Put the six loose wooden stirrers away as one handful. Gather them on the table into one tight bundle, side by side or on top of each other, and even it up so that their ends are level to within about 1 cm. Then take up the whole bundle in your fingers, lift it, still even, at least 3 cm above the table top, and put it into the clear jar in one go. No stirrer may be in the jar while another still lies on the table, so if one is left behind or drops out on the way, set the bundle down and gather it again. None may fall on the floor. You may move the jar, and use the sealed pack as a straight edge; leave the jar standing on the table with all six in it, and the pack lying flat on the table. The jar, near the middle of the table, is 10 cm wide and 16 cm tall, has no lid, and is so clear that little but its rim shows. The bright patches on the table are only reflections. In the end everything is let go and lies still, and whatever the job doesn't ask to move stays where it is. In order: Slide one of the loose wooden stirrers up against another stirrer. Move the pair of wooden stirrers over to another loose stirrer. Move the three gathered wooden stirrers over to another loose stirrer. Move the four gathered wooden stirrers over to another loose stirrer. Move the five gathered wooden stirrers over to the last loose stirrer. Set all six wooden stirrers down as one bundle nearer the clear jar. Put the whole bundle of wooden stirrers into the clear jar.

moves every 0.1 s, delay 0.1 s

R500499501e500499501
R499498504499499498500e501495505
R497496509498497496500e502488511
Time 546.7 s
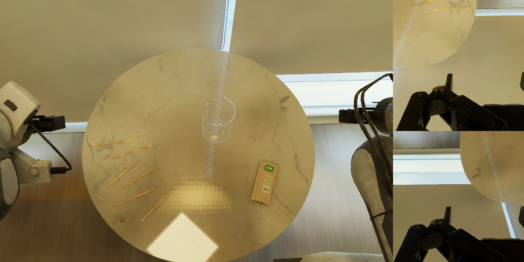C565 R596683345498587549400500498087e583640195 L412680340498585552400500496087e430642188

R494493515496494493500e504480520
R490489524494492489500e505470530
R487486533492489486500e507462542
R481486541491486484500e507455553
R474487548489484483500e506452564
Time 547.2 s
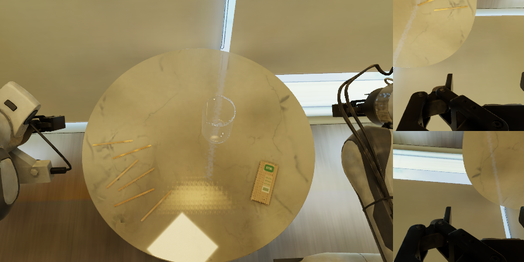C565 R592680350503588547401508490087e584635201 L412680340498585552400500496087e430642188

R465490555488481481500e504451574
R455493561487479480500e502452584
R443498566486476480500e499455593
R430504570485474480500e495461601
R418512572485472480500e490468608
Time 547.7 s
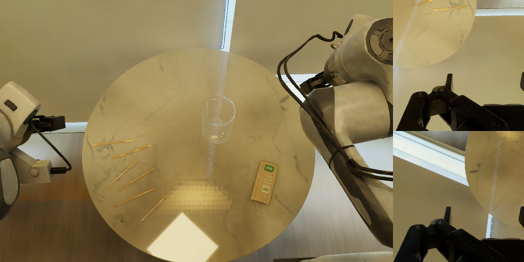C565 R575678367513591540410528465087e584621223 L412680340498585552400500496087e430642188

R406520571486470481500e485478613
R394529568486469483500e480488616
R384537561487468485500e474499616
R376544554487467487500e469511615
R412532539490477491500e475512585
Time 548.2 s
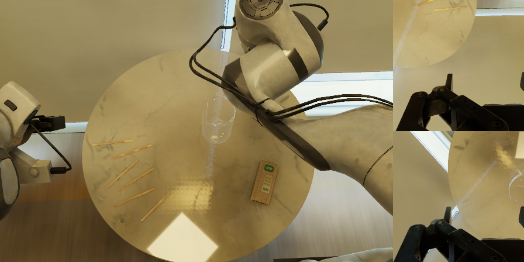C565 R532690389518593533442537428087e577615260 L412680340498585552400500496087e430642188

R409537532490477492500e471521582
R403542526491476493500e467529580
R385551518490472495500e461540583
R373562508489472497500e455551584
R409546507491480498500e465542564
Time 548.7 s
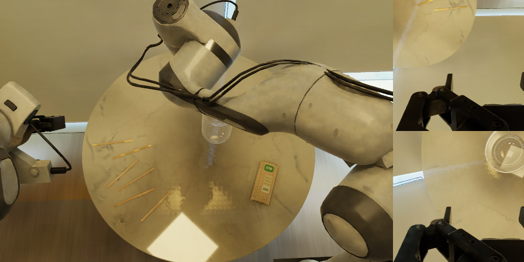C565 R492708392514595528471531409087e565623287 L412680340498585552400500496087e430642188

R414549504491482499500e464549560
R416551500491482500500e462555555
R409557492490481501500e458564553
R406564484489482501500e454571549
R412568481488484502500e454576543
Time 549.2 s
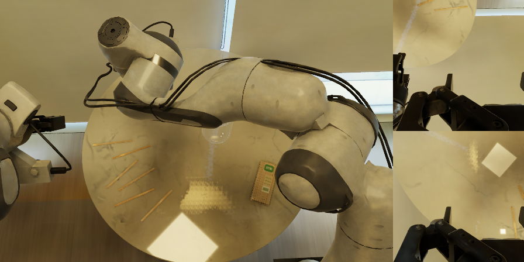C565 R463727387507598521491521403087e553638304 L412680340498585552400500496087e430642188

R423567481488486503500e457577535
R435563484489489503500e461575527
R447558486490491502500e466570520
R458551488491493502500e470564514
R466544489492494502500e475556508
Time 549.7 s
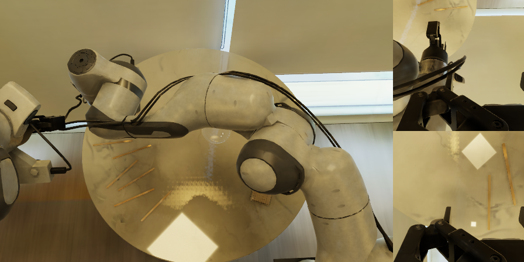C565 R435755375501600506508506400087e539662315 L412680340498585552400500496087e430642188

R474536491494496501500e479547505
R482526495495497500500e483538502
R488515498497498500500e487527500
R493505502e491517499
R497499504
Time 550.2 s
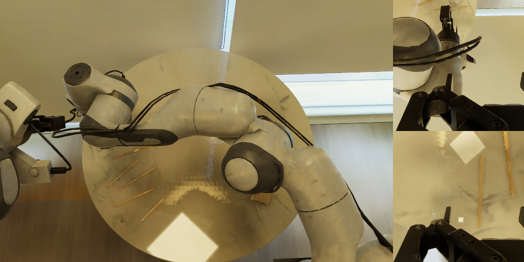C565 R428767370499600499511499401087e534675317 L412680340498585552400500496087e430642188

R499495505
R500495504
R501496503
R501497502
R500498502
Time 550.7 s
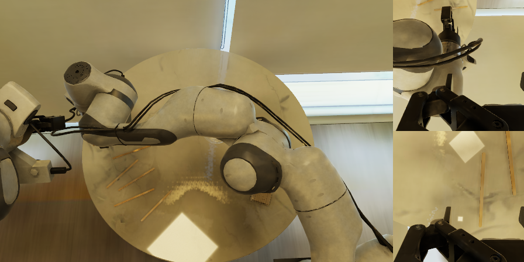C565 R428766371499600499511499401087e533676317 L412680340498585552400500496087e430642188

R500499502
R500499501
hold
hold
hold
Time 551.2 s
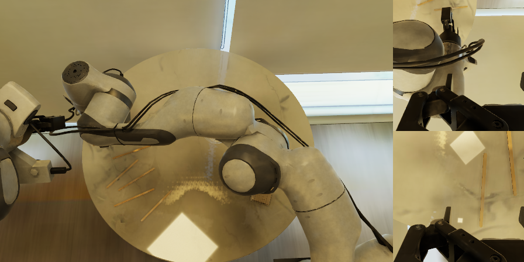C565 R428766371500600500512500401087e532677316 L412680340498585552400500496087e430642188

hold
R501508497500500500460
R502517494500500500460
R502525493500500500460
R501528493500500500460
R500523496501500501460
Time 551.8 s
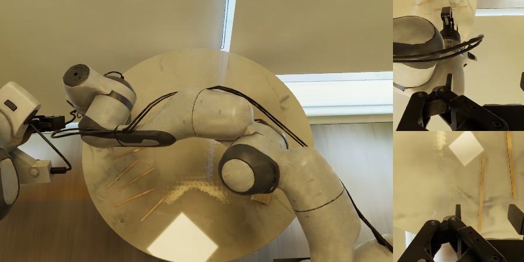C565 R429769370502600499512498401059e532678317 L412680340498585552400500496087e430642188

R498520499502500502464
R497516500502501502474
R497513501502501502483
R497511501502501502493
R497510502503501502500
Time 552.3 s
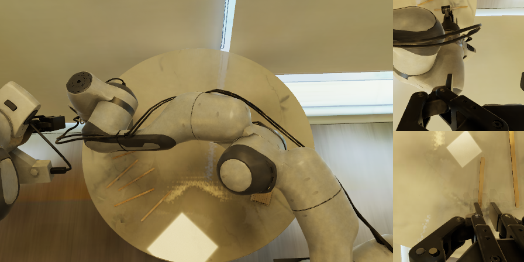C565 R430776369502600498513497401018e532681317 L412680340498585552400500496087e430642188

R497508503503501502500
R497507503503501502500
R498507503503501502500
R498506503503502502500
R498506503502502502500
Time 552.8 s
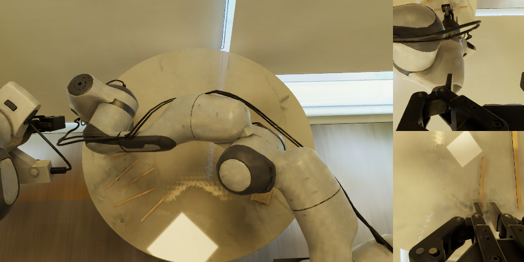C565 R429778369502600498514497401018e532682317 L412680340498585552400500496087e430642188

R498506503502502502500
R498506503502502502500
R498506503503502502500
R498505504503502502500
R498505504503502502500
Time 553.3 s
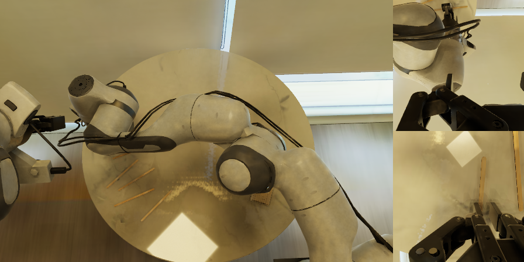C565 R429779369502600498514497401018e532683317 L412680340498585552400500496087e430642188

R498505503503502502500
R498506503503502502500
R498505503503502502500
R498505503502502501500
R498504503502502501500
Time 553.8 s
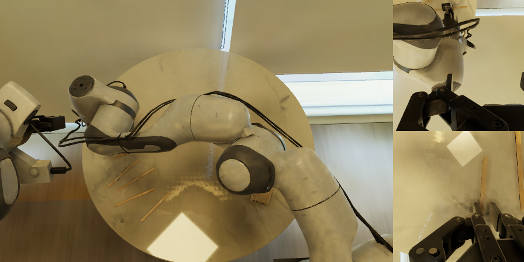C565 R429780369502600498514497401018e532683317 L412680340498585552400500496087e430642188

R498503503503502501500
R498502502502502502500
R499502501
R502502500
R503502499
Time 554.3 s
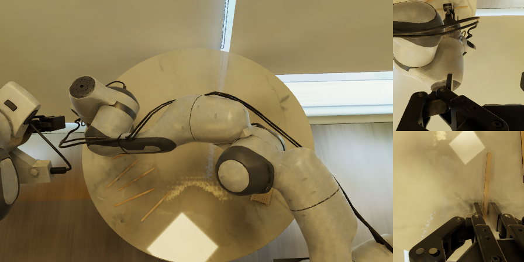C565 R428780370500600499512500401017e532683317 L412680340498585552400500496087e430642188

R504502498
R504502498
R504502498
R504502498
R504502498
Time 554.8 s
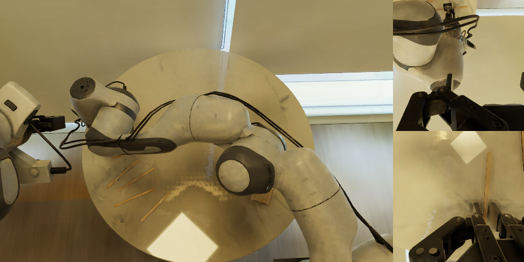C565 R428780370499600500512501401017e532682317 L412680340498585552400500496087e430642188

R504502498
R504502498
R503502498
R503502498
R503502498
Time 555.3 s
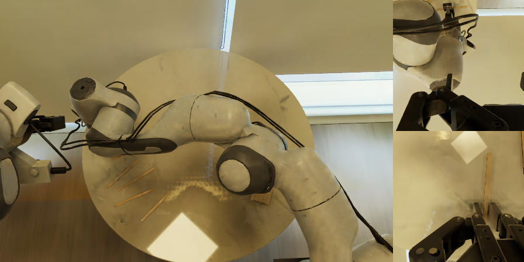C565 R428780370499600501512501401017e532682317 L412680340498585552400500496087e430642188

R503501498499500499482
R503501498499500499482
R502502499499500499485
R502502501499500499495
R502501501
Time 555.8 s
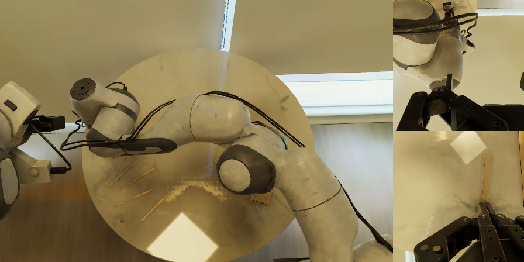C565 R429780369500600500512500401004e533681318 L412680340498585552400500496087e430642188

hold
R502494501
R501487501499499499496
R510480496499498499496
R518473490499497499496
R529472483499497499496
R532472478500497501496
R528474477500497502496
R524478477500497502496
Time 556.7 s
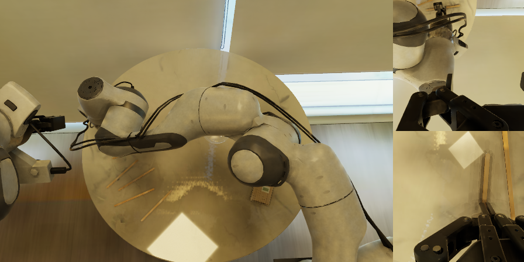C565 R437778367502600499514499401004e539674320 L412680340498585552400500496087e430642188

R518480478501497502496
R511481481501497503496
R503480485502497503496
R496483490502497503496
R491485495502498503496
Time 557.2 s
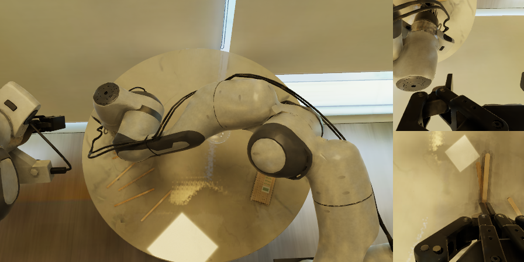C565 R448778361503600498516497401004e547665322 L412680340498585552400500496087e430642188

R486488497502498503496
R484490500503497504496
R483488502503498504496
R484488503503498504496
R484489505503498504496
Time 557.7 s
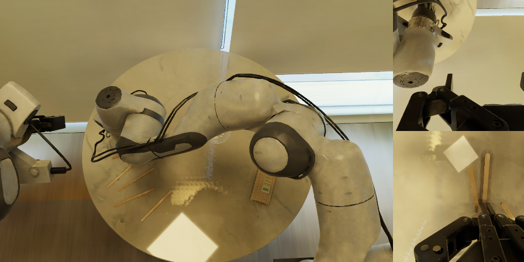C565 R449779360503600497516497401004e548664322 L412680340498585552400500496087e430642188

R484490504503498503496
R484491504503498503496
R484491504503498503496
R484491504503498503496
R484491504503498503496
R484491504503498503496
R484491504503498503496
R485491504503498503496
R487492503502499502496
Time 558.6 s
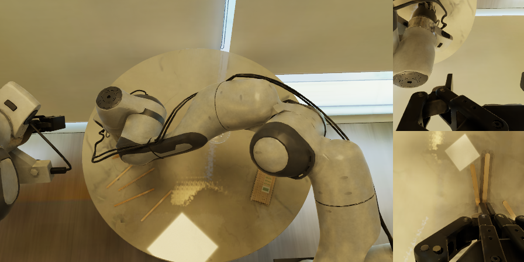C565 R448779360502600498517498401004e548664322 L412680340498585552400500496087e430642188

R490493502
R494495502
R497498502
hold
R501502500
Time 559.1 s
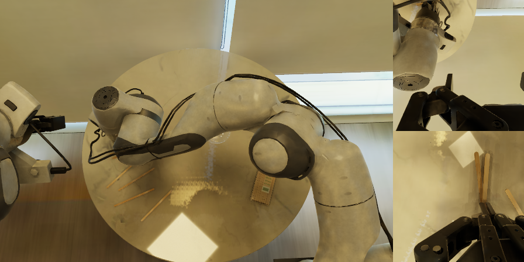C565 R444776361499600500518501402004e547664321 L412680340498585552400500496087e430642188

R502502499
R502502499
R502501499
hold
hold
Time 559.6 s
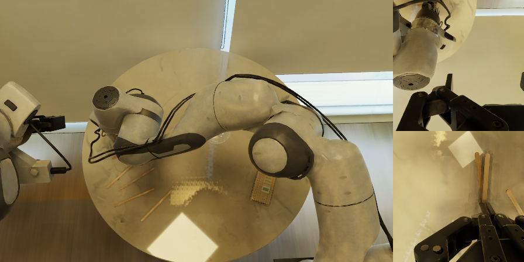C565 R445777361500600500518500402004e547664322 L412680340498585552400500496087e430642188

hold
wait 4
R501502500e500501500
R501506500e500502501
R501508500e499503501
R501508500e499503501
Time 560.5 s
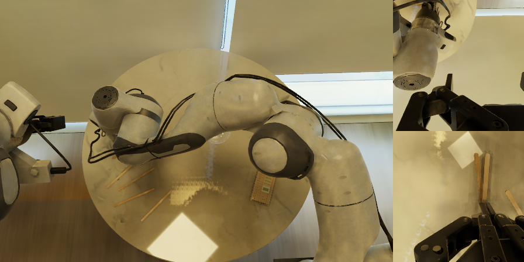C565 R445778360501600500518500402004e547664322 L412680340498585552400500496087e430642188

R501506501
R500503502
R500502503
R500501503
R500501502
